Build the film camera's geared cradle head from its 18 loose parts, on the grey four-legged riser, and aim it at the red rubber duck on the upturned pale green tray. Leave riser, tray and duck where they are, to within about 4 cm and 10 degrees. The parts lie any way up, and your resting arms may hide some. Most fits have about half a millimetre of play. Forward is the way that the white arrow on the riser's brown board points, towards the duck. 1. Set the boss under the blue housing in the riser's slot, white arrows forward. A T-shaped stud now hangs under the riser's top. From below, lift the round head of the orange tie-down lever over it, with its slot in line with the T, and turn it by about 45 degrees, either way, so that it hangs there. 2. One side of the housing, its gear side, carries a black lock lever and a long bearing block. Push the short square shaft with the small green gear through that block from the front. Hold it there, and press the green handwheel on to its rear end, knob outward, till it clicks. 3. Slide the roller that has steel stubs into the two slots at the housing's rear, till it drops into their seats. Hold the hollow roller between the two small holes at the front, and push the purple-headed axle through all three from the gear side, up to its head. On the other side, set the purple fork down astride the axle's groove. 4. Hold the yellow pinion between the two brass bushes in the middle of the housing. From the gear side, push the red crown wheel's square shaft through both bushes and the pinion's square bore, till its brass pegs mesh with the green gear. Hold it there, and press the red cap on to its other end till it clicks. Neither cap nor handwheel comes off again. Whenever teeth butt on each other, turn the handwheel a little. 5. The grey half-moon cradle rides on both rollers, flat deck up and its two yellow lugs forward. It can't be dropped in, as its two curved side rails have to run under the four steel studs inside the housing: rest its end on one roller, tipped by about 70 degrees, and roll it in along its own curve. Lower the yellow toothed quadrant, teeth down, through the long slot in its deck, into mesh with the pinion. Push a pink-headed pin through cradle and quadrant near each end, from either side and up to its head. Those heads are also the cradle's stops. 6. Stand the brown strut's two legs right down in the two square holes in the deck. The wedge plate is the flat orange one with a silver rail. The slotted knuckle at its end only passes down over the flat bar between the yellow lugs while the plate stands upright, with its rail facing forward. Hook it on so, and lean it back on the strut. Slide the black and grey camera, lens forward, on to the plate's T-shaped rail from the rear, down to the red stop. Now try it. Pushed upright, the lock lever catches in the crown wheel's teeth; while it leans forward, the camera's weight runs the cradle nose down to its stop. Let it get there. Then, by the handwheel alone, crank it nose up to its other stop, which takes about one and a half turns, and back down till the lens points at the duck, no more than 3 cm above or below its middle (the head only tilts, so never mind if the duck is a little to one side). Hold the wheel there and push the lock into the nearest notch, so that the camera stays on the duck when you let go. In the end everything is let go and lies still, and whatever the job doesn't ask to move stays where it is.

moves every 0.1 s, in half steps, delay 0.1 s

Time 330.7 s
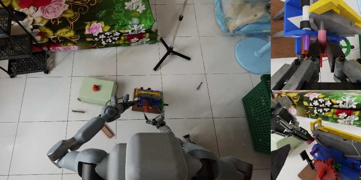C571 R528809325449524583584494553100e638750228 L511825343566561543570429494012e402760245

L498498504
hold
hold
hold
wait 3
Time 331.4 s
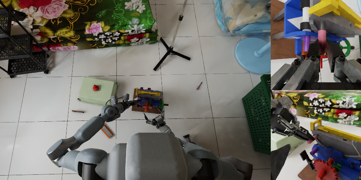C571 R528809325449524583584494553100e638750228 L511825343566561543570429494012e402760246

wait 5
L501500508
L501500514500500498490
L503500518
L503500516
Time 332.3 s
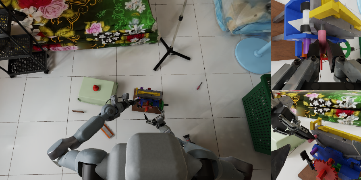C571 R528809325449524583584494553100e638750228 L511825345566561543570429494012e402760247

L503500516498500498490
L503500510e497494518
L501500508e495490518
L501502508
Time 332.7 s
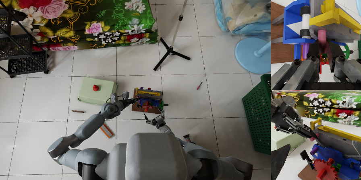C571 R528809325449524583584494553100e638750228 L511825347567561543569428495012e402760249

L501500508
L499500508
L499500508
L499500508
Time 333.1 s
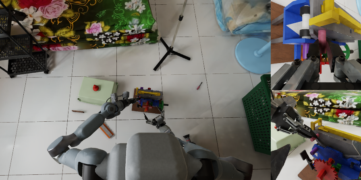C571 R528809325449524583584494553100e638750228 L511825347567561542569428494012e402759250

L499500508
L499500508
L499500508
L499500508
L499500508
L499500508
L499500508
L499500508
L499500508
L500500504
L500500500
L500500500500500500514
L500500500500500500514
L500500500500500500512
hold
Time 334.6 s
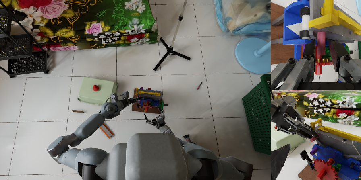C571 R528809325449524583584494553100e638750228 L511825348567561543569428495022e402759250

L500502496
L500502496
hold
L500502498
L500502498
L500502498
L500502498
L500502498
L500502498
hold
R521496510496506500468 L498500498
R542492521492514501468 L496498496
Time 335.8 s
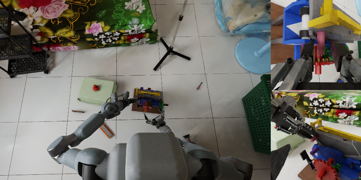C571 R528809326450524583585494553096e638750228 L511825348567561543569428494025e402759250

R573506536488524501476 L490492493
R593524543486530501492 L487488491
R605536548484532501500 L481484486
R606542550484532503500 L479480482e472468496
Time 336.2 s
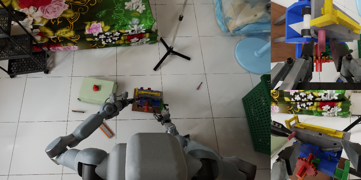C571 R544811333465532588593500537069e640747228 L509823346567561543569428495025e400757249

R608544553484532501500 L479476484e470466496
R608544553484532501500 L481476484
R608544555486532501500e490514497 L487478487
R608546555486532499500e484520497 L487484489
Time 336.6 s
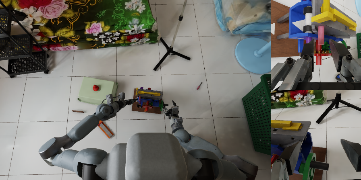C571 R565821343485543589599505514068e640747228 L504819343567561542569428495025e395751247

R606550550484532501500 L494490494
R606550552486532501500 L498496498
R606548556486532501500
R606552552484532501500
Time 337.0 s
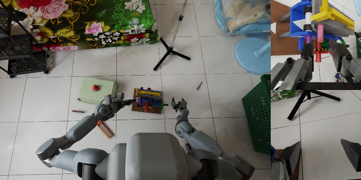C571 R587832352504554584599507491068e637752230 L503818342567561542569428495025e393749246

R608550555486532501500
R606554554486534501500 Le495492508
R606556552486532501500 Le495492508
R604558552486532501500
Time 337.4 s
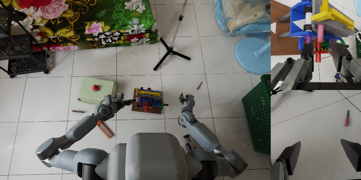C571 R607843362522563574594506468068e631759236 L502818342567561543569428495025e393749247

R604562550486532501500e454542555
R600566550486530503500
R587566541488526501500
R575564536490522499500
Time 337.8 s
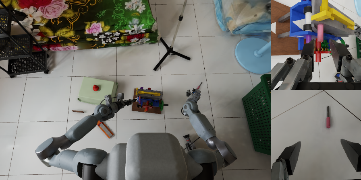C571 R626856372535571562586503448068e623766247 L503818342567561542569428495025e392748247

R544554528494510502500
R528542522
R513524509
R502510502
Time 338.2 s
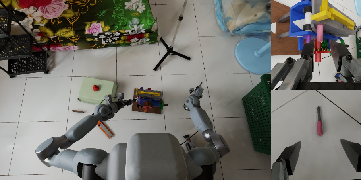C571 R635866377539573557582501443068e618768256 L503818342567561542569428495025e392748247

hold
hold
hold
hold
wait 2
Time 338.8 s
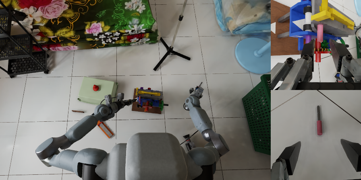C571 R635866377539573557582501443068e617769257 L503818342567561542569428495025e392748247

hold
R511514513500502500461
R520526526498502500461
R528532530498502500472
R528528526498502500490
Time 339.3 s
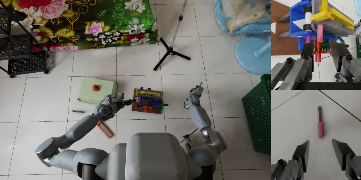C571 R637869381538573556582502442036e614769261 L503818342567561542569428495025e392748247

R525524518
R519520514
R513518511
R511516509
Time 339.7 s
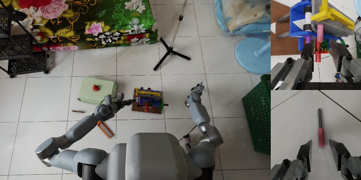C571 R640874385539573556581501442030e610769269 L503818342567561542569428495025e392748247

R510510507
R510510505
R508510507
R506510504
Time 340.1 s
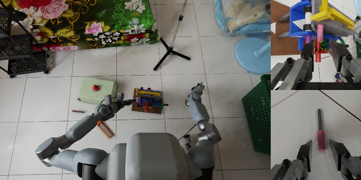C571 R642877387539574556581501442030e608768273 L503818342567561542569428495025e392748247

R508508505
R506508504
R504504502500500500469
R502502500500500500469
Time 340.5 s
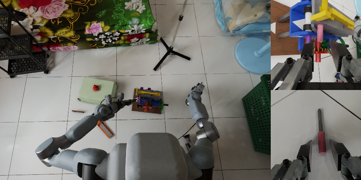C571 R643878388539574556581501442025e606768275 L503818342567561542569428495025e392748247

R502500498500502500480
R502500498500502500489
R500500498500500500489
R500500500500500500489
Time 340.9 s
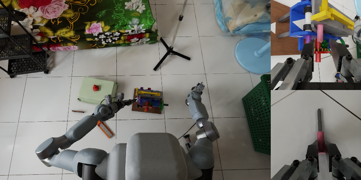C571 R643878388539573555581501442012e607768275 L503818342567561542569428495025e392748247

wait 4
R500482500 L512476499498496498540
R500464498 L526452498498492496540
R489426491502498502490 L568438497499480488540
R471400482504494504490 L601442492497470482540
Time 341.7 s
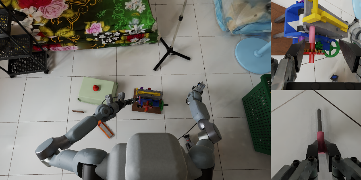C571 R643873387539574555581501441011e610767271 L506812343565560546568426500061e394750247

R440394471507488511490 L618464479496470478535
R415402457509484515490 L608490482496472480521
R404416442509482515490 L573520484493482487508e572566474
R401422438511482517490 L543536487494490494500e550542476
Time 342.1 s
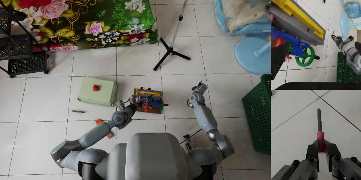C571 R632853380530574561585509447011e624764253 L526806341562552559556418514100e406764244

R397430436511484519490 L510530499498494498500
R399432434509484517490 L502516496
R395438432509482519490 L498506498
R395442430509482519490e522470427 L498506498
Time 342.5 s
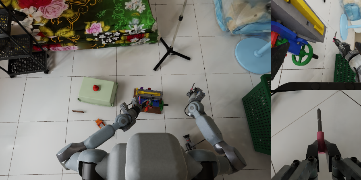C571 R612839368513572568588524458011e632758237 L530810341561551560553417517100e411768242

R395448428509484519490e516472429 L498504500
R393450427510484521490 L498504500
R393454425508484523490 L498504500
R392458423508484523490 L498504500
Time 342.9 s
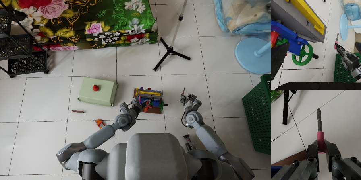C571 R590828354495567574587539471011e636752224 L530810341561551560553417517100e411768242

R389462425508484523490 L498504500
R390466423508484523490
R390474423508484523490
R388482421506484525490
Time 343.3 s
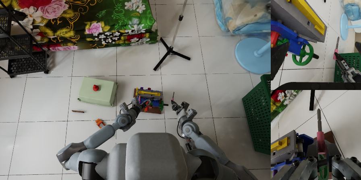C571 R568820341476559577582555484011e637747214 L529810341561552560554417517100e411768242

R391498425506486525490
R397512432506488525490e469518459
R427540458501492518490
R459558483499496510490
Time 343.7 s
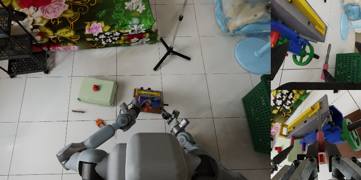C571 R545821327458548577571570495011e632749208 L529810341561552560554417517100e411768242

R483540509
R495520516
R499502514
R500502504
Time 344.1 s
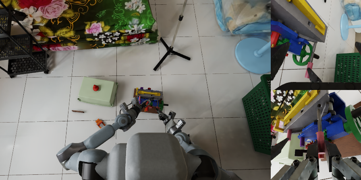C571 R543826328457547577570571496011e629753208 L529810341561552560554417517100e411768242

hold
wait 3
R502502502
R502502506
R501500508
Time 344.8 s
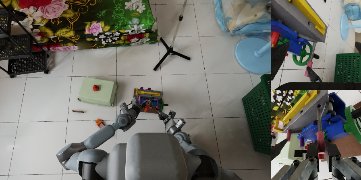C571 R543827329456548576570571496011e628754208 L529810341561552560554417517100e411768242

R501500508498502502490
R502500506
R504498506
R503498508
